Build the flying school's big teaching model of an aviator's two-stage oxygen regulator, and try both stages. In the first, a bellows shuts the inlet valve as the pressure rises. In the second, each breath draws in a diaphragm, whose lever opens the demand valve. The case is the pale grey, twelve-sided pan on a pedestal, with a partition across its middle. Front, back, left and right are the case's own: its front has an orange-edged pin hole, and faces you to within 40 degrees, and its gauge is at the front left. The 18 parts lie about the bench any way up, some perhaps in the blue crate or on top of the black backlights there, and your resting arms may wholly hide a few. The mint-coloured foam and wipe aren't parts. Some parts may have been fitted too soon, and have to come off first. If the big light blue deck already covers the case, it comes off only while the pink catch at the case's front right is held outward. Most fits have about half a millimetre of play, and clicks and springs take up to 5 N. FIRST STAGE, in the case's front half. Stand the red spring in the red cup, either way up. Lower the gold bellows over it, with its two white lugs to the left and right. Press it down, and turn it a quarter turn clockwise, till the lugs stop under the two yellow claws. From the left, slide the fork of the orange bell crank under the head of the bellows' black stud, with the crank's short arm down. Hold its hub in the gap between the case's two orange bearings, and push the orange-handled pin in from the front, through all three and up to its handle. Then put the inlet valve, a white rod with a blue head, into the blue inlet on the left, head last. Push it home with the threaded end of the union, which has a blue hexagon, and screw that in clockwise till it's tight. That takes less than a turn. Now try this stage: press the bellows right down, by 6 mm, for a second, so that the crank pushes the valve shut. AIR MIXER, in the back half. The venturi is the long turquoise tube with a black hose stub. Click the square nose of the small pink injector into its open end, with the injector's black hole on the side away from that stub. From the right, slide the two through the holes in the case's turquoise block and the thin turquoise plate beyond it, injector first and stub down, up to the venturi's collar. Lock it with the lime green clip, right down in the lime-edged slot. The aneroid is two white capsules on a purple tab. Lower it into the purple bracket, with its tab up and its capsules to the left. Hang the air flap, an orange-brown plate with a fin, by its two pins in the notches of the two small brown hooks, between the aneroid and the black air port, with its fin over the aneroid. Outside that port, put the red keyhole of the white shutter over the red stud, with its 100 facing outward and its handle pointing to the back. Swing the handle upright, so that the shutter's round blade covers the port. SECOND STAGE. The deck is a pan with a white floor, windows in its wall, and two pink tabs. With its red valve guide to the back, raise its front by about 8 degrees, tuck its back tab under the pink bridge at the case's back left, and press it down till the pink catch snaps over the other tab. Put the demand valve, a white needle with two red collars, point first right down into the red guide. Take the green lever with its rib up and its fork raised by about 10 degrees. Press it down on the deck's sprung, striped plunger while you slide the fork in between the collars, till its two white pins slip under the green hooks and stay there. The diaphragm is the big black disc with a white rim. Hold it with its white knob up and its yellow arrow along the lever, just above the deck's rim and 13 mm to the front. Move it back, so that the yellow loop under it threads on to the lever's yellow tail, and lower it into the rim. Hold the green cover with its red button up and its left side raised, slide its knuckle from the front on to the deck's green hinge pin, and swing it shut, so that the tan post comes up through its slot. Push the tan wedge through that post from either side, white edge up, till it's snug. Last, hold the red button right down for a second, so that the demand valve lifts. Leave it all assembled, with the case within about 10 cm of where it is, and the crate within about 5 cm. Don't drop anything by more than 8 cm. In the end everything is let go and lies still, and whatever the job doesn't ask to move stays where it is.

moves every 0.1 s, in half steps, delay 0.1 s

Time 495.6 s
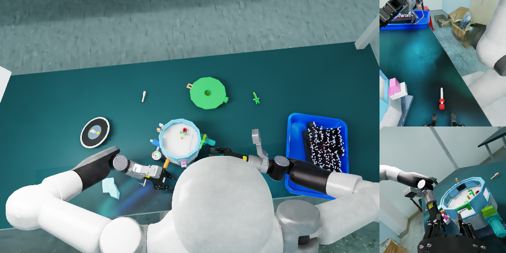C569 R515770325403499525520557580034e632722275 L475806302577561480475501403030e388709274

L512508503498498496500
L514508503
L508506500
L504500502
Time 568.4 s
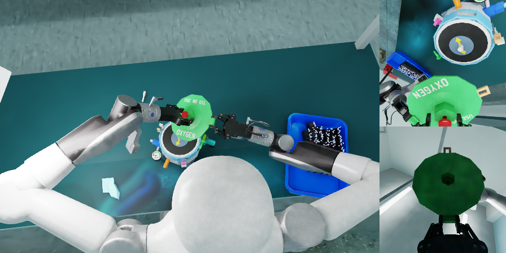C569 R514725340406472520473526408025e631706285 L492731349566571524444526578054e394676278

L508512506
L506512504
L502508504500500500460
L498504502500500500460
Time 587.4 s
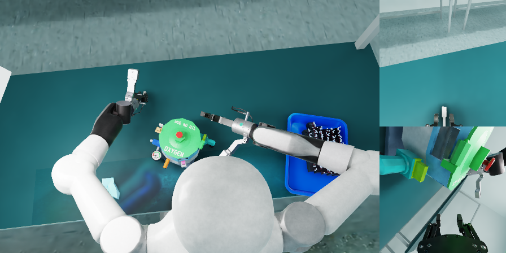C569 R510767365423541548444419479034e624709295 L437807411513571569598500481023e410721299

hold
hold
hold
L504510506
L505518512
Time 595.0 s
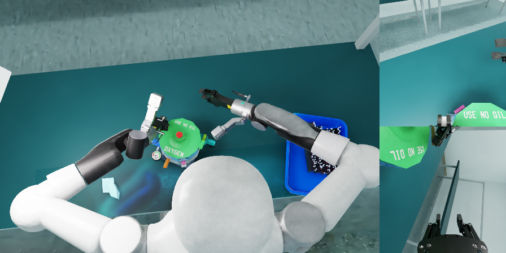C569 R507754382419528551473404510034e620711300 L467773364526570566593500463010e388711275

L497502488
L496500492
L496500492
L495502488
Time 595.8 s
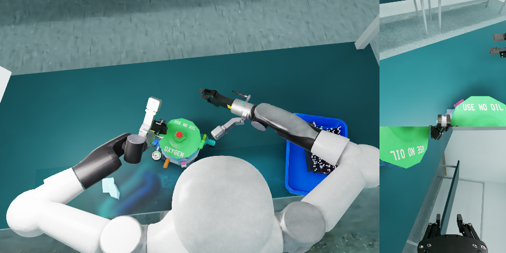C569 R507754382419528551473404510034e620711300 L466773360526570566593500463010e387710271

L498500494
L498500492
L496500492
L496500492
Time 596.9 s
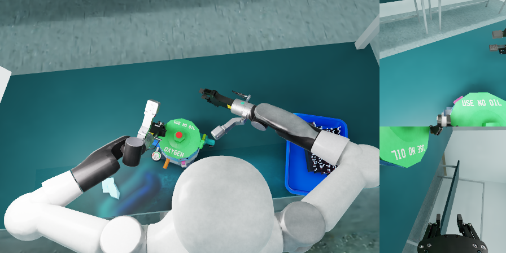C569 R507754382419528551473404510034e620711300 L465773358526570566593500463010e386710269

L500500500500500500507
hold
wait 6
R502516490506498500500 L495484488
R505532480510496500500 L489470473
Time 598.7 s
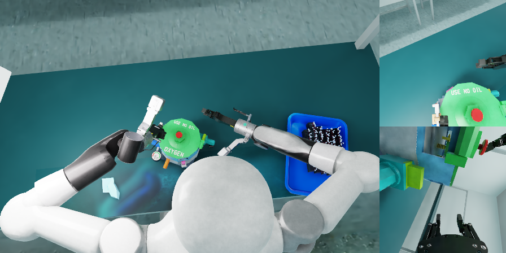C569 R509772369413514547477404485034e621719297 L466762350526580554588503453000e386704270

R507534486506498500500 L534484496479522519500
R504516494 L532484495479522519500
R502502500 L530488495479522519500
L530488495479522519500
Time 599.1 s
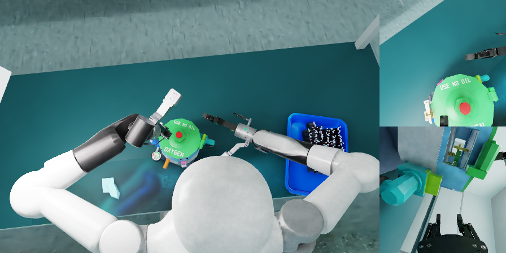C569 R510776367412511546478404481034e620722297 L472760347521591535579505439000e393699284

L530490493479522519500e555418561
L530488493479524519500e572366549
L522484497481522523500
L518484499481522525500
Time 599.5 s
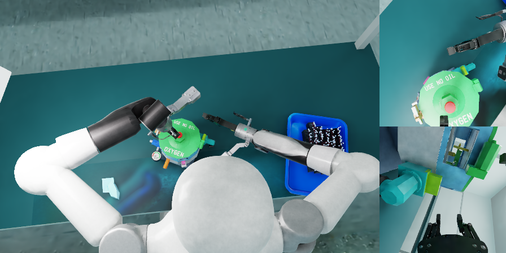C569 R510776367412511546478404481035e620722297 L480759344514598514567501426000e406682295

L518500499483520523500e615388521
L512508501485516521500e603426519
L506508500491510512500
L500512502498504506500
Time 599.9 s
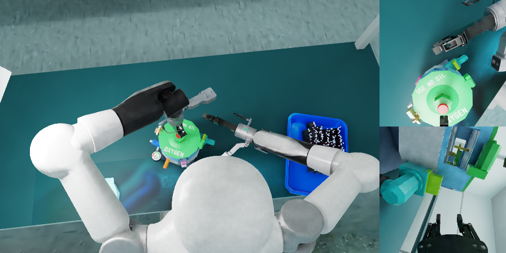C569 R510776367412511546477405481035e620722297 L484759343502600501556500417000e425663300

L498516500e526480497
L498518498e530472493
L494512502
L498516498
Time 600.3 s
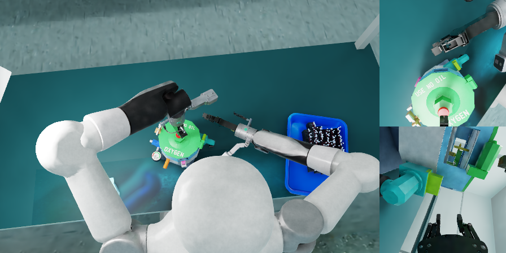C569 R510776367412512546477405481035e620722297 L484762343500600500555500417000e430660300

L500516498
L498514498e516490499
L498508498e514488497
hold
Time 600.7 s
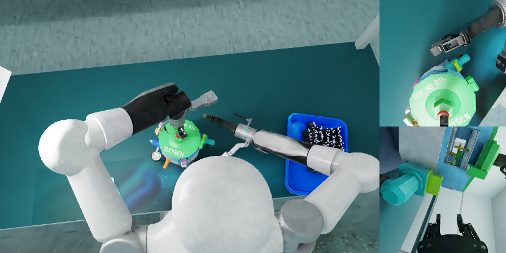C569 R510776367412512546477405481035e620722297 L484764343500600500555500417000e432659301

hold
hold
L500510498
L500516498
L498514498
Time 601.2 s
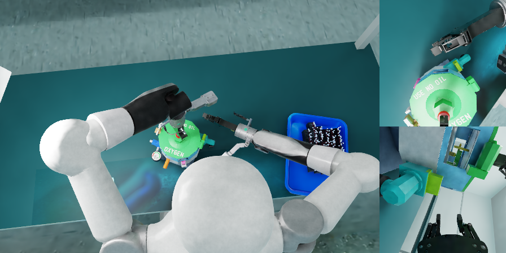C569 R510776367412512546477405481035e620722297 L484765343500600500555500417000e433659301

L498512498
L500512500
L500514498
L500514498
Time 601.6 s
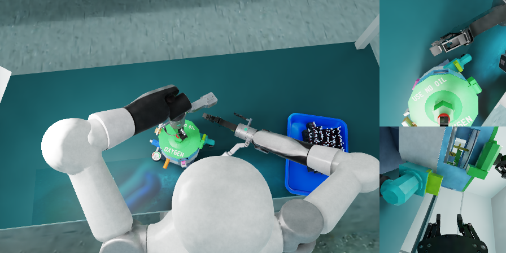C569 R510776367412512546477405481035e620722297 L484767343500600500555500417000e433660302

L498514498
L498514498
L498510498
L498508498
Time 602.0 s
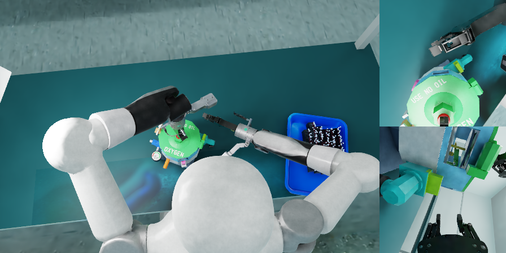C569 R510776367412512546477405481035e620722297 L484769343500600500555500417000e433660302

L498508498
L498508498
L500508498
L500508498
L498508498
L498508498
L498508498
L498508498
L498508498
L498508498
L498508498
L498508498
L498508498
L498508498
L500508498
L498508498
L498508498
L498508498
R522500491500500500515 L498498498
R547500482500500500515 L498488498
R559502481500500498510 L498474498
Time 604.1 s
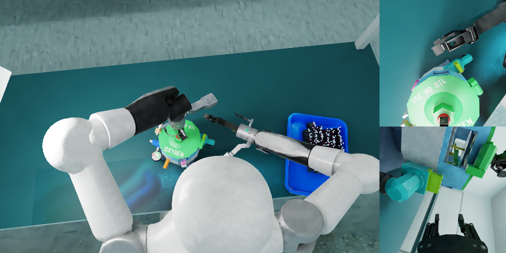C569 R513776365412511546477405480044e621721295 L484768343500600500555500417000e433660302

R559502481 L500466500
R535500488 L486454505498500496500
R510500496 L473440513498500494500
L477454515500498494500e481482477
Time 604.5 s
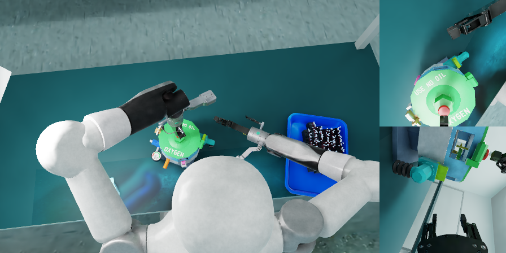C569 R522776363412512546476405480050e626718290 L481761343501600498555498416000e430658299

L465480518498500490540e475494483
L439496523494500490540
L431498527493496488540
L455500518496498492521
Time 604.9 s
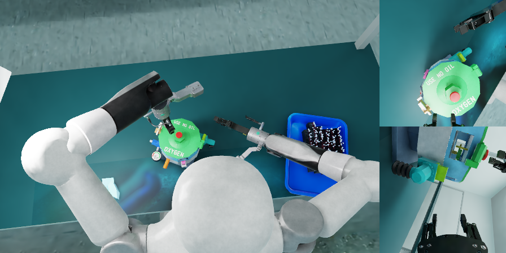C569 R522776363412512546476405480050e626718290 L472756347508600496554492416035e423658295

L453502518496498490508e462524494
L441504519495500488500e454534494
L433506525493496486500
L455504518494496490500
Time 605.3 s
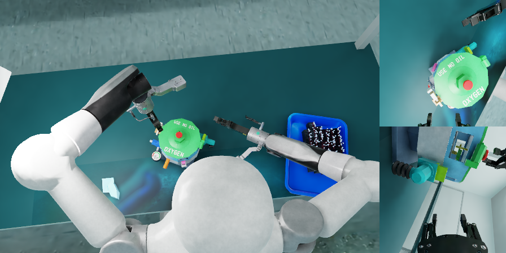C569 R522776362412512546477405480050e626718290 L461757351516598492553485416049e416662294

L455520516496498494500e468540503
L451536518494500490500e462556506
L447544518493496486500
L463528512496498492500
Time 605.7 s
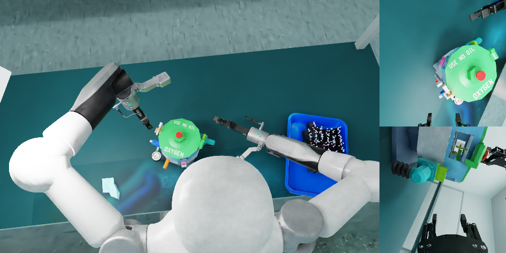C569 R522776362412512546477405480050e626718290 L451761355523597488552478417049e410670294

L469536511496498496500
L469546511496500494500e482554509
L468550506e478558507
L480538505496498494500
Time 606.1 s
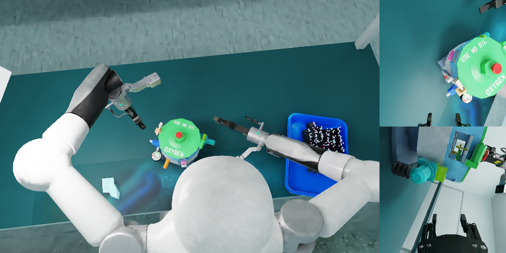C569 R522776362412512546477405480050e626718290 L444769357526596486551474418049e408677296

L486526505
L488522505498498498500
L490520504
L490518502498500498500
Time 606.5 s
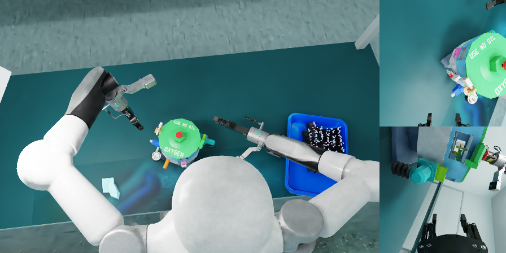C569 R522776362412512546477405480050e626718290 L441774358529595485551472419049e407682297

L490516502e494522500
L490514502500500498500e492522500
L494512502
L492512504
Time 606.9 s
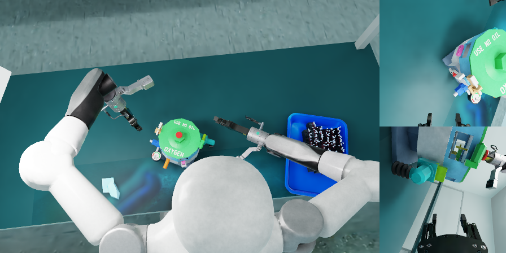C569 R522776362412512546477405480050e626718290 L440777359530594485550471418049e406686298

L494510504498498498500
L498506502
hold
hold
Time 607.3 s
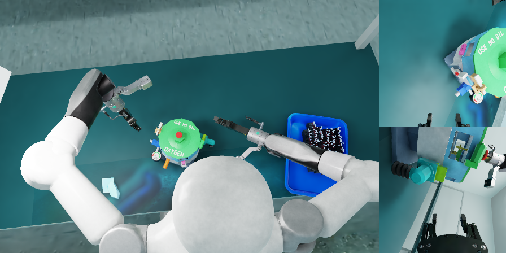C569 R522776362412512546477405480050e626718290 L439779359531594484550470419049e406687298

hold
hold
hold
hold
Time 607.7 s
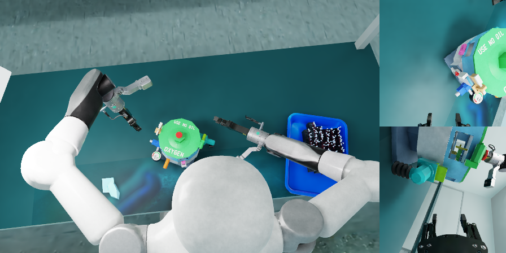C569 R522776362412512546477405480050e626718290 L439779359531594484550470419049e406687298

hold
hold
hold
hold
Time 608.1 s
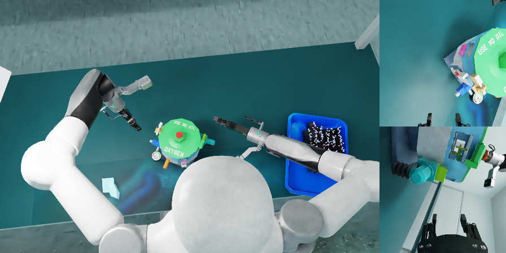C569 R522776362412512546477405480050e626718290 L439779359531594484550470419049e406687298

hold
hold
hold
hold
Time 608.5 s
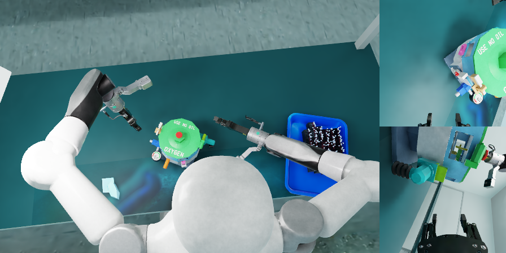C569 R522776362412512546477405480050e626718290 L439779359531594484550470419049e406687298

done
